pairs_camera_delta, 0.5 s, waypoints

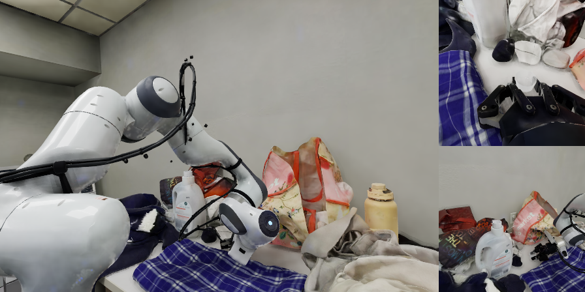R 45 397 853, -27 54 80, 93 -5 35, 45. Camera 432, -5 -100 -2

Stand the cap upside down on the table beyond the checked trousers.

position x=+2 y=+5 z=+8 rotation rx=+1.7 ry=-0.8 rz=+0.8 grip=-40
